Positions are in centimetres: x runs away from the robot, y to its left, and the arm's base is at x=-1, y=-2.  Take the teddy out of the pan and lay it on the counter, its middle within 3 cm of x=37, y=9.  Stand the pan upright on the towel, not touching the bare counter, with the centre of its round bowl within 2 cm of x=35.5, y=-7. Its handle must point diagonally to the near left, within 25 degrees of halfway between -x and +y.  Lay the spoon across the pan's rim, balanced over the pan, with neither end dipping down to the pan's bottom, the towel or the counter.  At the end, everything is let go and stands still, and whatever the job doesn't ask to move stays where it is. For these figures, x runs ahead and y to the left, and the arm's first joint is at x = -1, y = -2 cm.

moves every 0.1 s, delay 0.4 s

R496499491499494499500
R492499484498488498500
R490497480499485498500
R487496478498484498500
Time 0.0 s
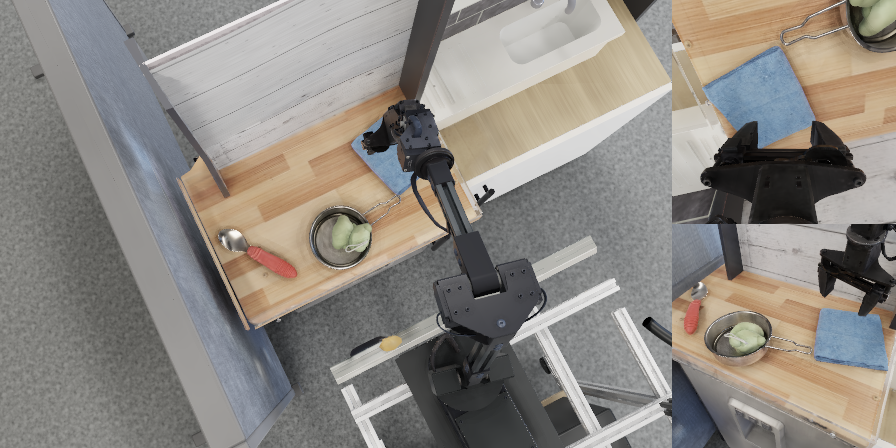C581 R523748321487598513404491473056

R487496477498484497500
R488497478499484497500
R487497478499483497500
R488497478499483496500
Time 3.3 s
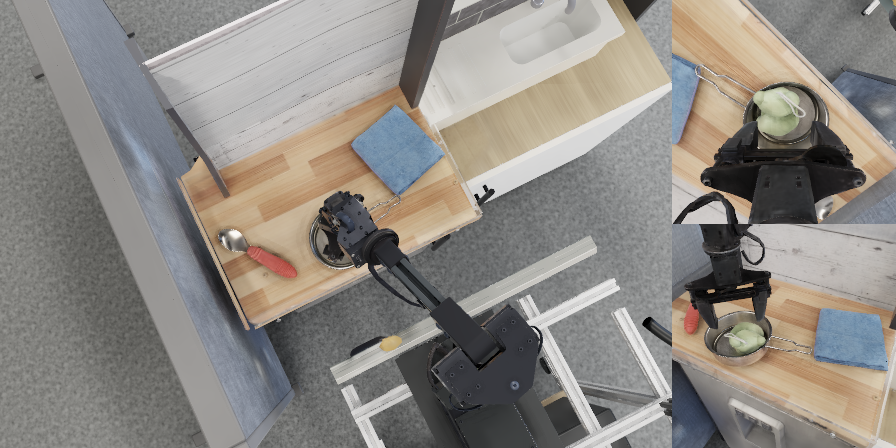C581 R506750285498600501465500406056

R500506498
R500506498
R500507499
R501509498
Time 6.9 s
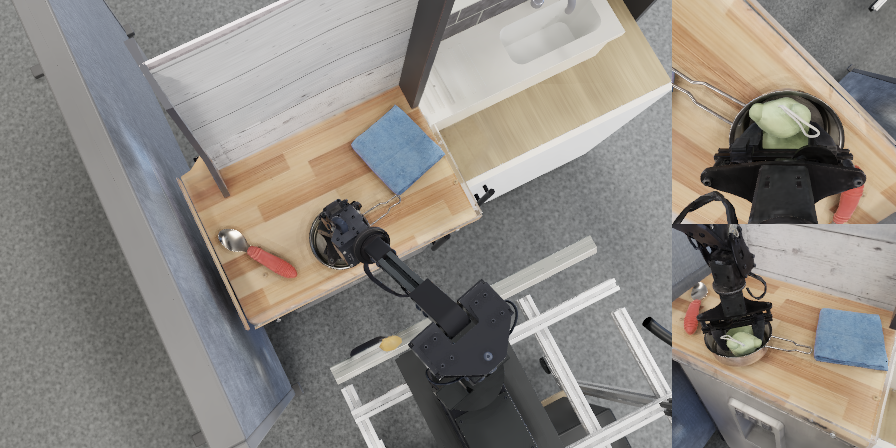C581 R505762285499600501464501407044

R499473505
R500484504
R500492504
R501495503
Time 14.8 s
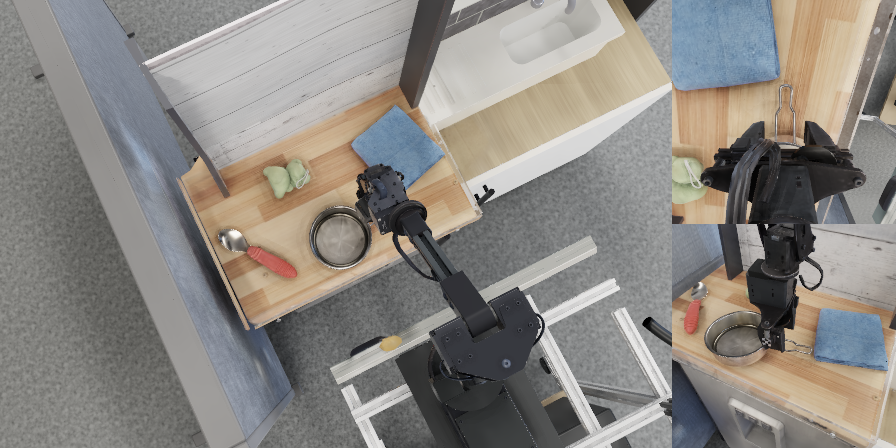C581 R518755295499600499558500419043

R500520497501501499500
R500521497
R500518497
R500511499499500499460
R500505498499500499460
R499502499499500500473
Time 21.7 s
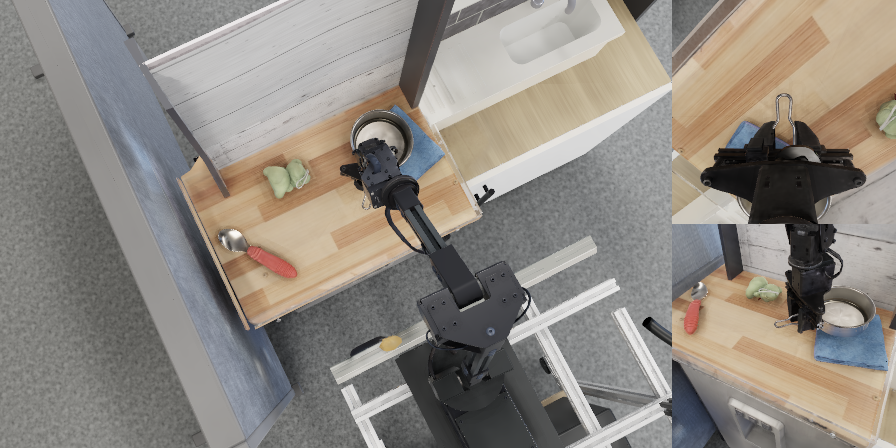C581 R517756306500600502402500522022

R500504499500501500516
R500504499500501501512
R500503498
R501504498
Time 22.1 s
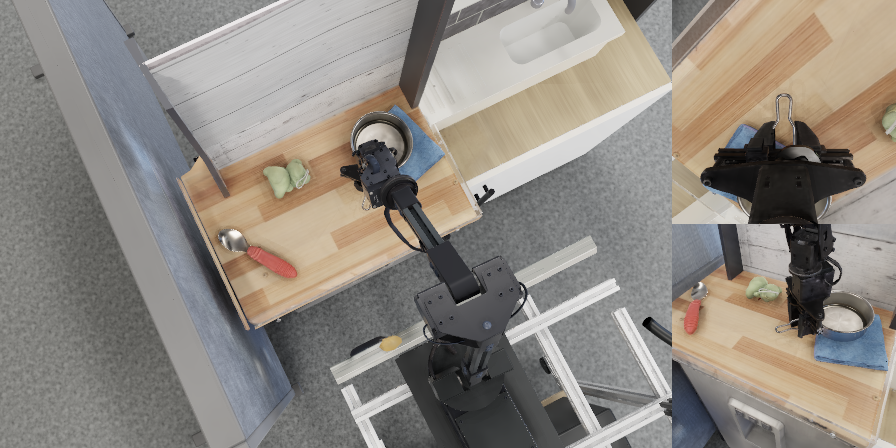C581 R517759306501600501403500522023

R500503499
hold
hold
hold
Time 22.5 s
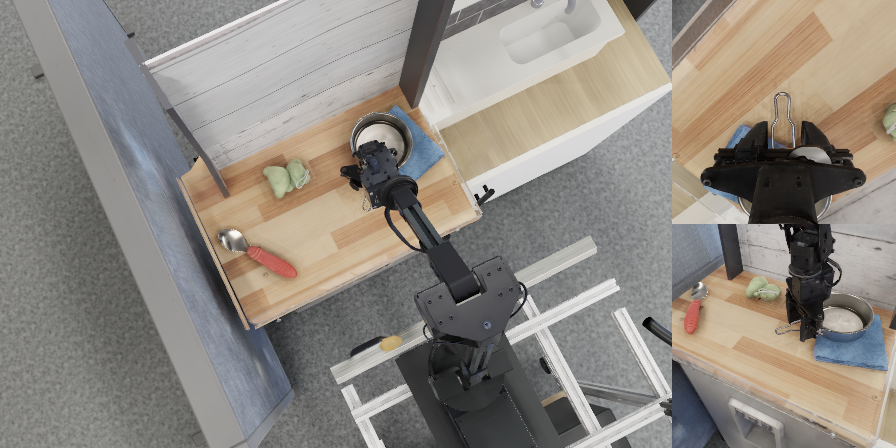C581 R517759306500600502403500523037

hold
hold
R500488500500499500500
R500476500500497500500
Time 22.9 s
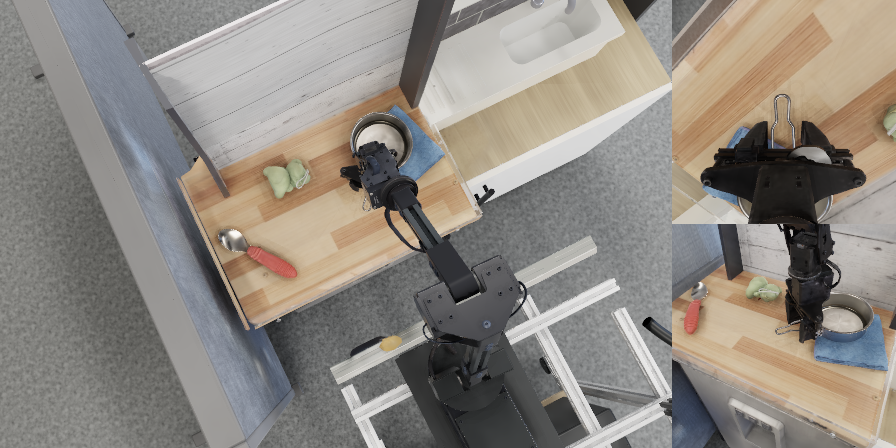C581 R517760306500600502403500523037

R492475495500489500505
R482477493502482501505
R477486488501480500500
R471493484501479500500
R471495483500479500500
R471496483500478500500
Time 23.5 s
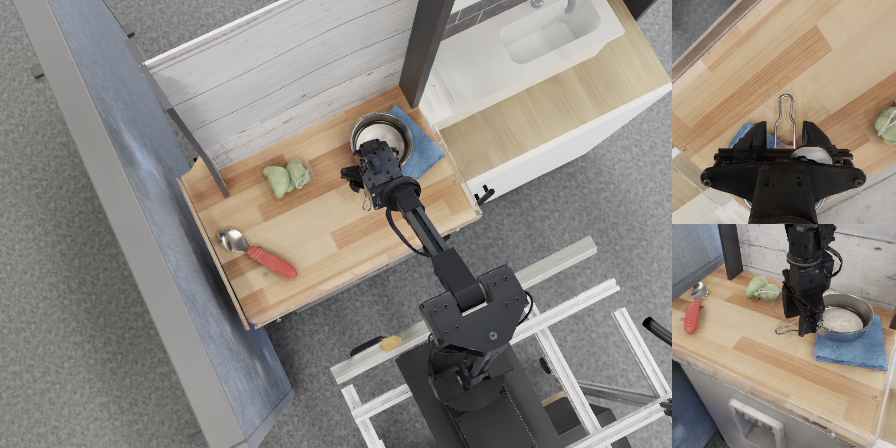C581 R516754304500600500401500516040

R471496483501478501500
R470497482500479501500
R470497482500479500500
R470497482500478500500
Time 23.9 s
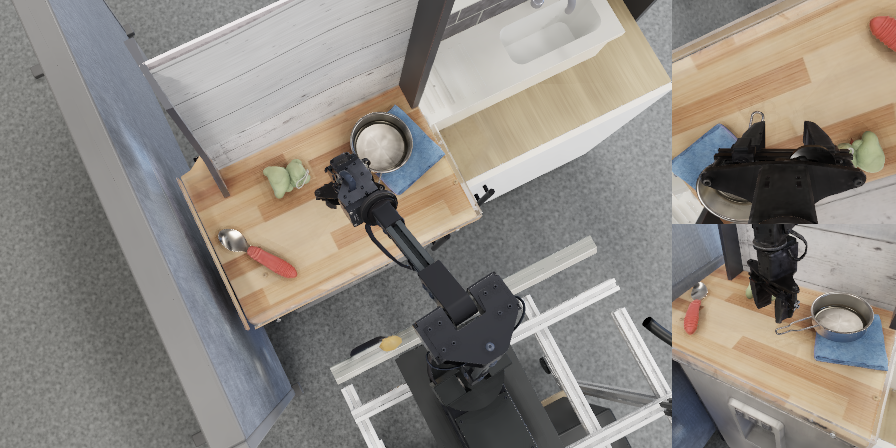C581 R507753298501600500401501487041

R471497481500478500500
R471499481500479500500
R471499481500479500500
R472499482500479500500
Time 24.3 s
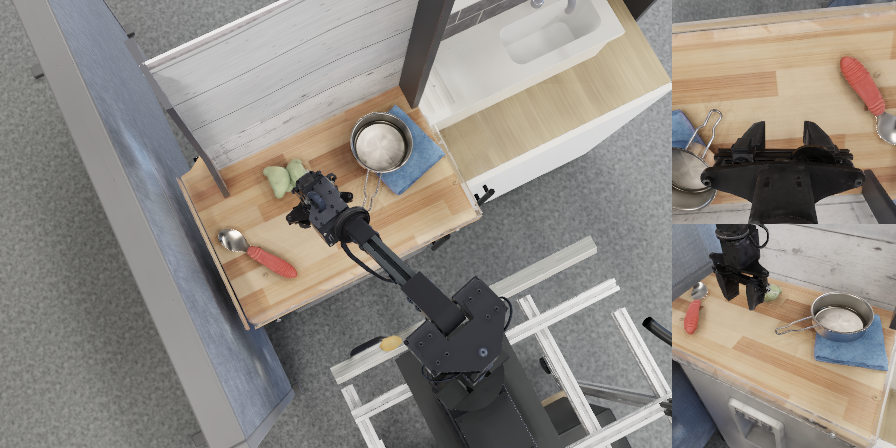C581 R496751292499600501409500459041

R482499488500487500500
R485499489499489500500
R484499489499488499500
R484500489500488500500
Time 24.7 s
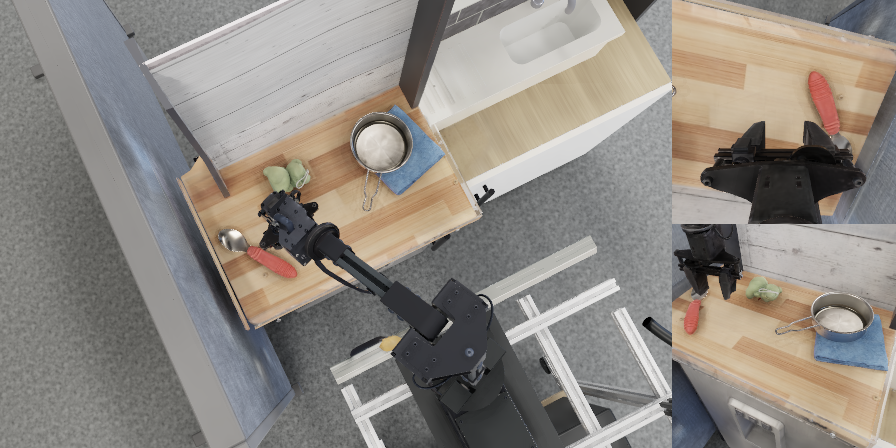C581 R485751285499600501425500434041

R487500490500490500500
R491502493500493500500
R492503495500493500500
R493504495500493500500
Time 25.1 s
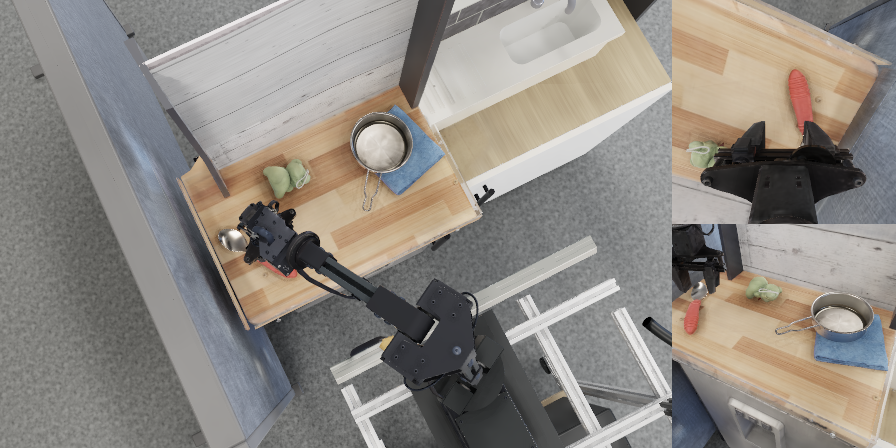C581 R479751282499600500436499423041

R493504495500493500500
R493504495500493500500
R492504496501493500500
R494502497501495501500
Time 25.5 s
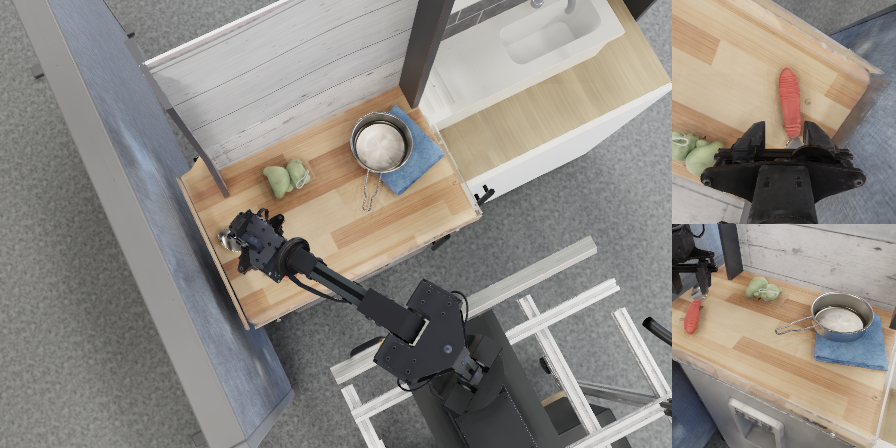C581 R476753279500600500444500417041

R496500498500497501500
R497499498
R497499498
R498499499
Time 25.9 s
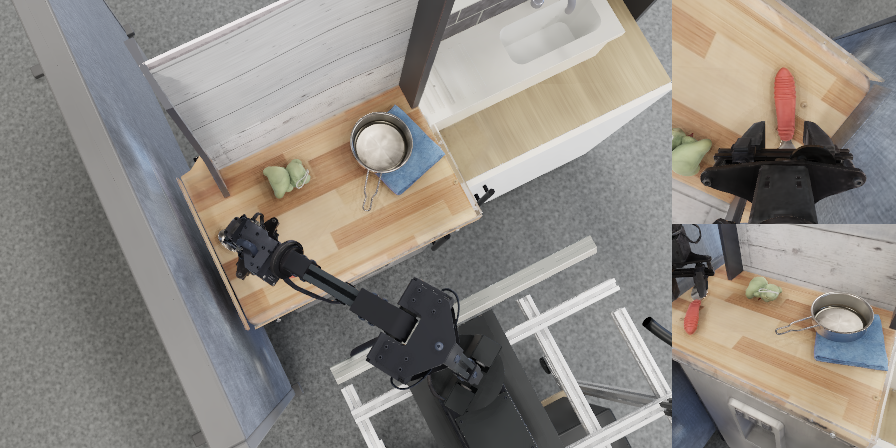C581 R475755278500600499450500413041

R498498499
R498499499
hold
R499499499
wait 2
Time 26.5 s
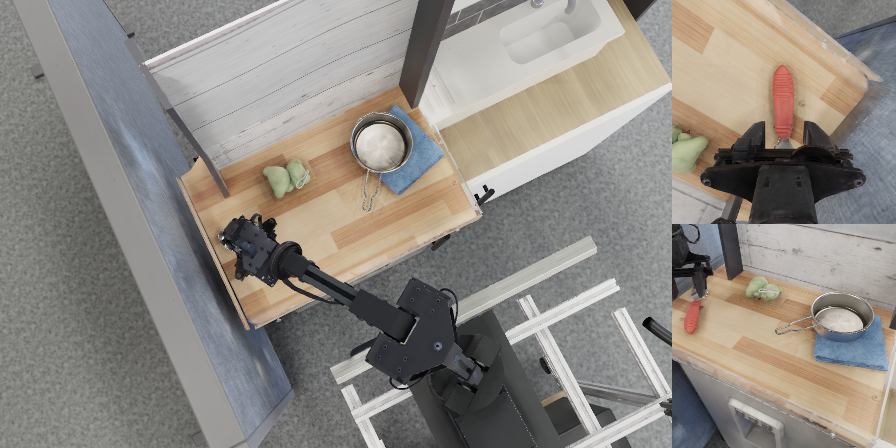C581 R474755278500600500451500413041

hold
R500503500
R499506501
R500507500
R500507500
R500507500
R500507500
R500507500501500500500
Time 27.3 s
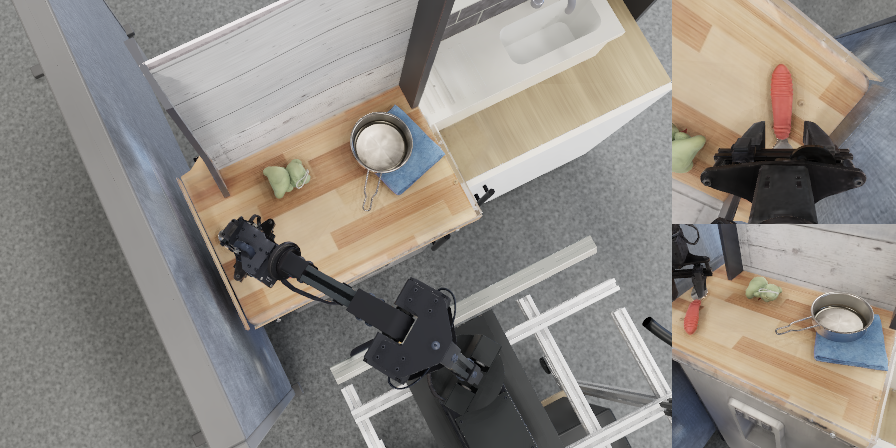C581 R474756278500600500452499412041

R501508500
R502508499
R502509500
R501509500
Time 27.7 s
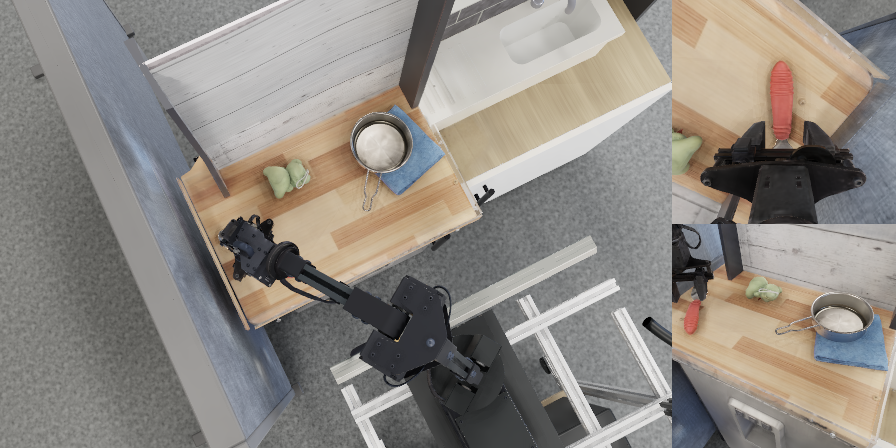C581 R473758278499600500452500412041

R502508500
R502508500
R501508499
R502507499
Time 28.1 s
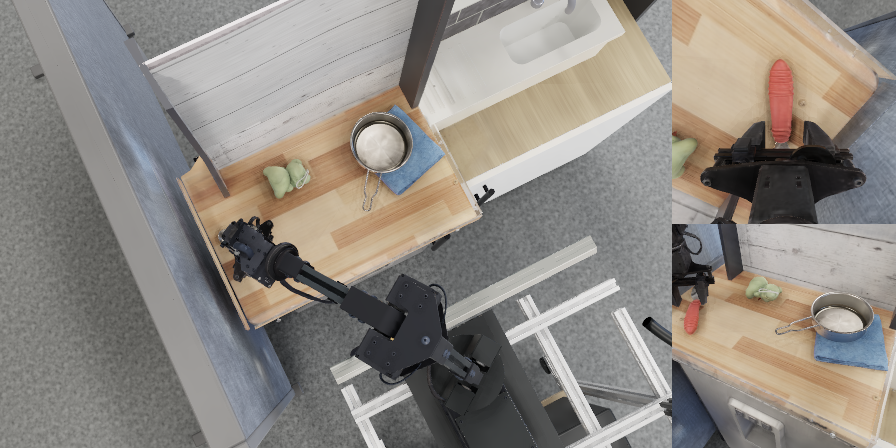C581 R473760278498600501452500412041

R502507499
R502508499
R502509500
R501509499
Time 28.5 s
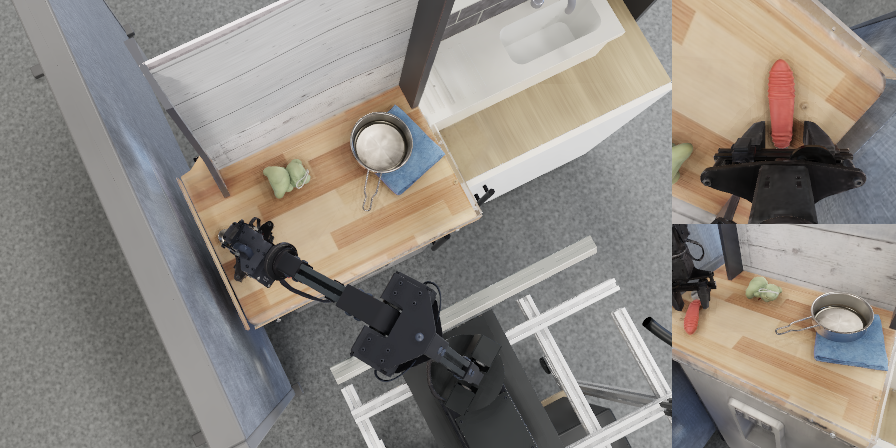C581 R473763278498600501452500412041

R500500500
R500500500
R500503500
R501503499
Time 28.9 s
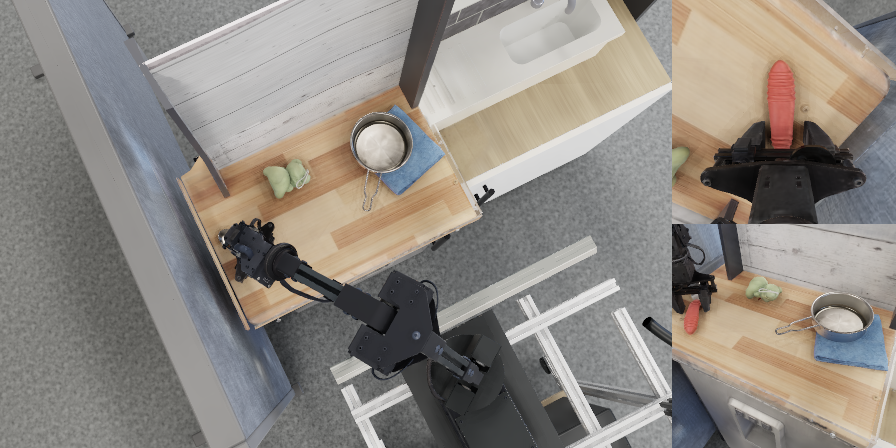C581 R473764278498600501452500412041

R502503499500500499460
R502503499500500499460
R501503499500500500474
R501502499500500500480
R501502500500500500480
R500502499500500500480
R500495500
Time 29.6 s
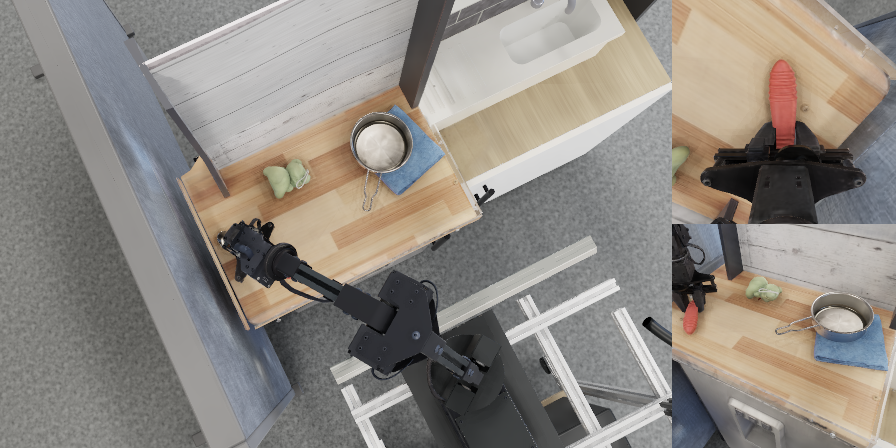C581 R473764278498600501452500412021

R501488500
R501475500
R500465500499500499490
R498463502
R497467503
R499480503
R500490502
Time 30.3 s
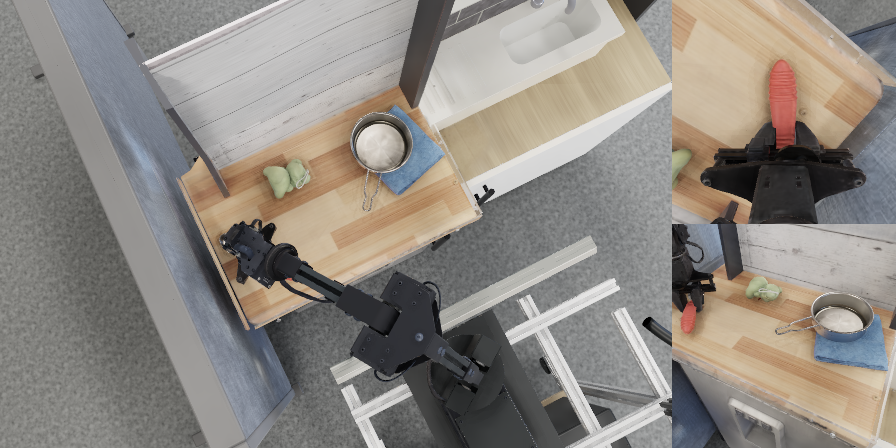C581 R474761277501600499452500412021

R501493502
R501494502
R501494502
R501494502
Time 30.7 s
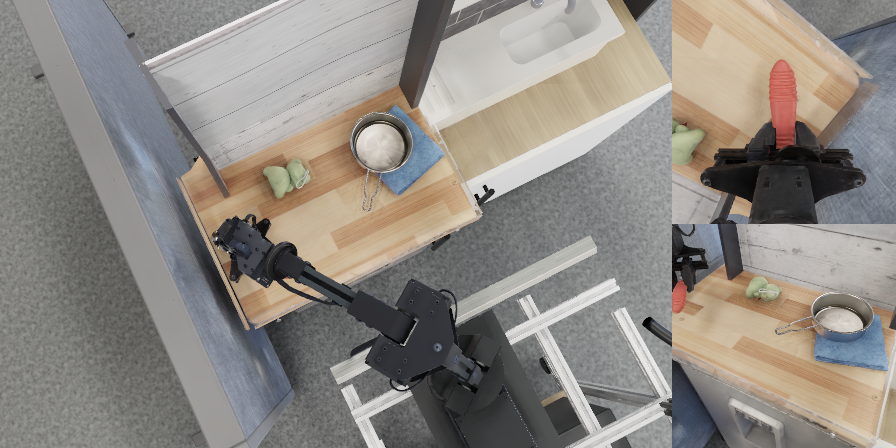C581 R473753277500600499453499412021

R501496503
R500498502
R500498501
hold
hold
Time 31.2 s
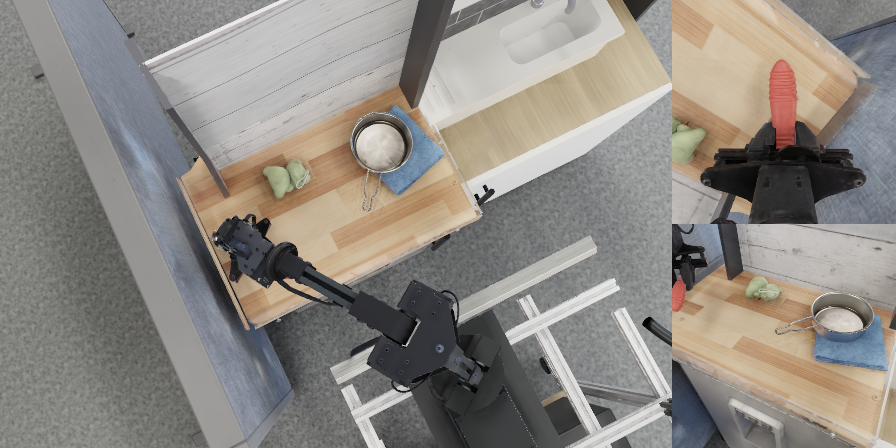C581 R473752277500600499453499412021

hold
hold
R509500508
R519500517
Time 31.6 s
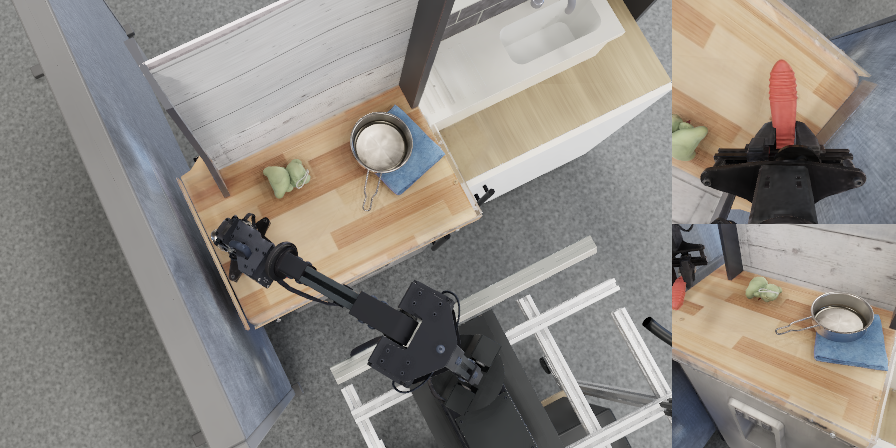C581 R473751277500600499453499412021

R525499523
R529500526
R529500525
R528500525
R528500526
R529500526
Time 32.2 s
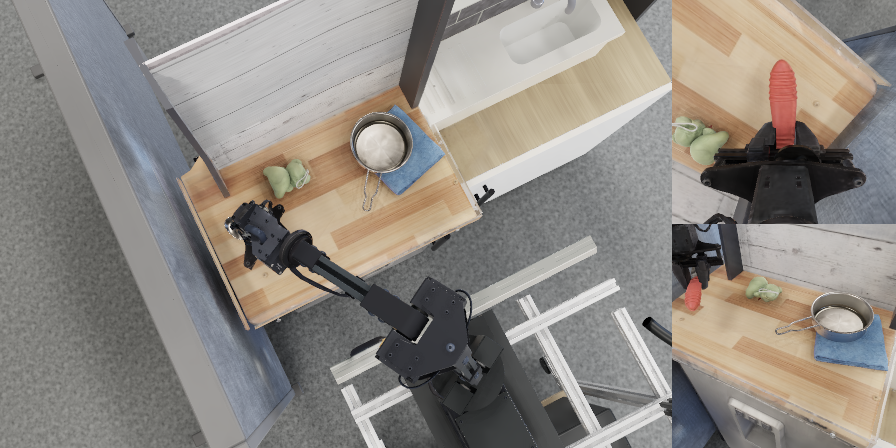C581 R479750283500600499454499411021

R530501526
R529500525
R529500525
R529501525
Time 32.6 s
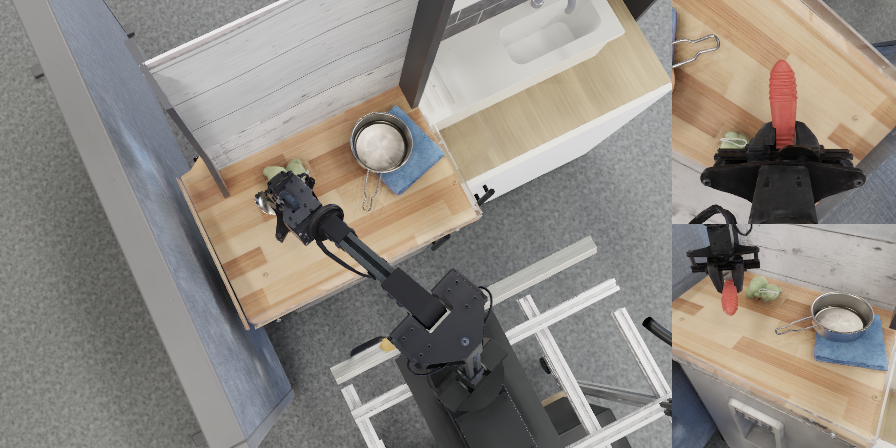C581 R490750293500600499454499411021

R529501526
R529500526
R530502525
R528502524
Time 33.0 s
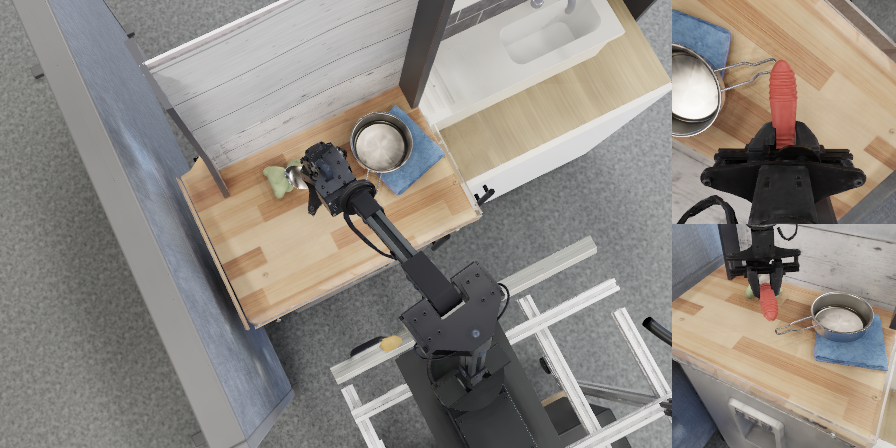C581 R501750303499600499454499411021

R524502520
R518503515
R514506512
R511509509
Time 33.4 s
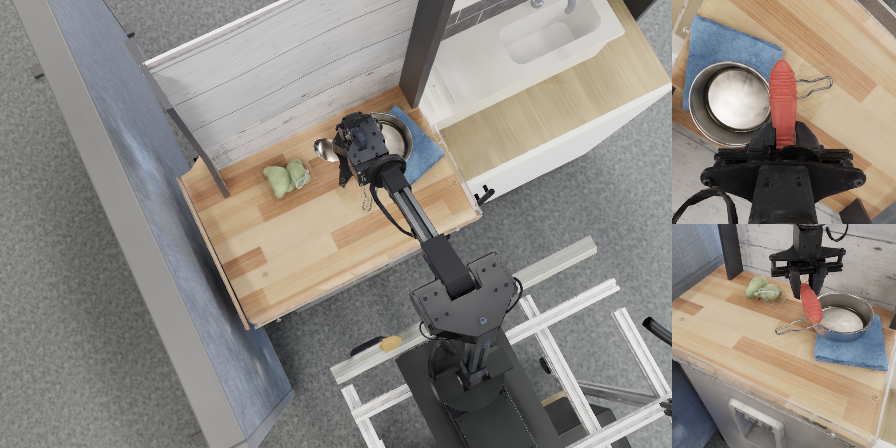C581 R512748313499600501454500411021

R510510508
R508509507
R507507505
R505505504
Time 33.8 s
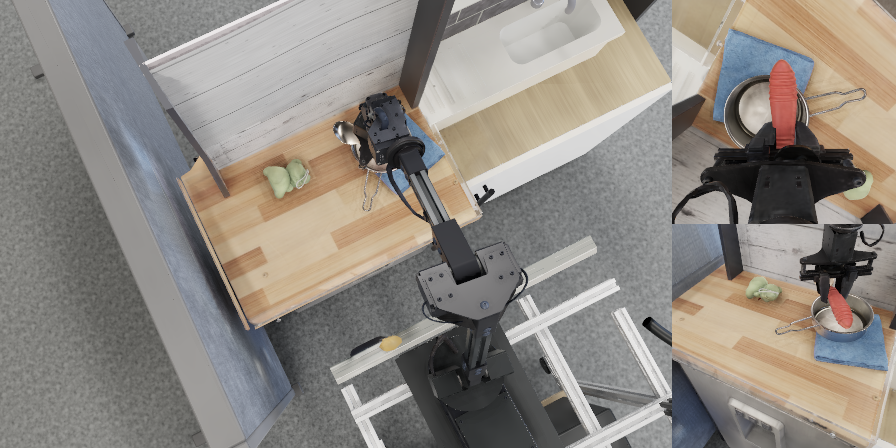C581 R518749319499600501453500412021

R503506504
R501508503
R501510502
R501508501
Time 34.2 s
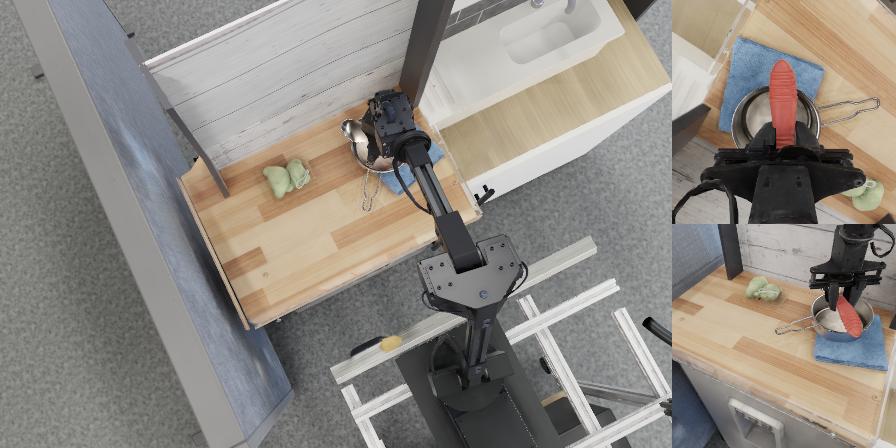C581 R521752320499600499453499412021

R501505501501500501520
R501503501501500501520
R501503500500499500515
R501503500
